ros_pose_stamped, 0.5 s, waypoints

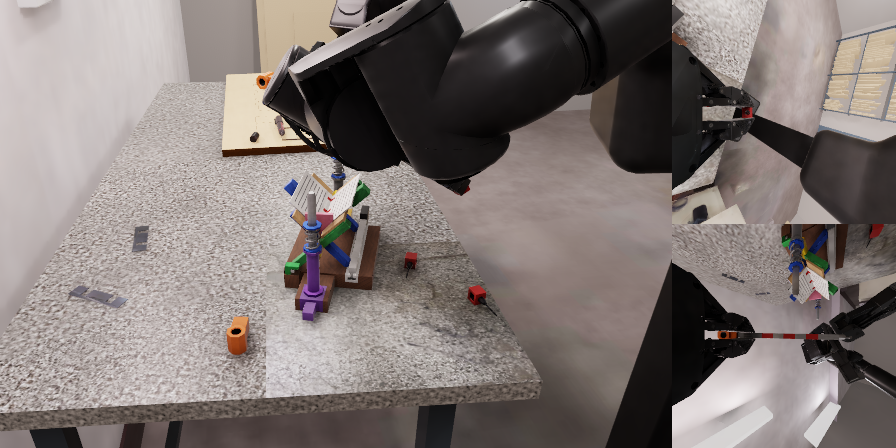R 493 -160 255, 35 94 0, 0 0 100, 10. L 201 -21 153, -78 -28 -56, -46 87 19, 20. Camera 242 755 499, 16 -86 -48, -98 -18 0
right_pose: {position: {x: 0.4933, y: -0.1601, z: 0.2547}, orientation: {x: 0.124, y: 0.697, z: 0.696, w: 0.125}}
right_gripper: {position: 0.0101}
left_pose: {position: {x: 0.2009, y: -0.0214, z: 0.1532}, orientation: {x: 0.254, y: -0.847, z: 0.028, w: 0.467}}
left_gripper: {position: 0.0200}

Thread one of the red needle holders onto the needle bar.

right_pose: {position: {x: 0.4934, y: -0.1601, z: 0.2546}, orientation: {x: 0.124, y: 0.697, z: 0.695, w: 0.126}}
right_gripper: {position: 0.0000}
left_pose: {position: {x: 0.2205, y: -0.0297, z: 0.1879}, orientation: {x: 0.374, y: -0.737, z: 0.040, w: 0.562}}
left_gripper: {position: 0.0000}
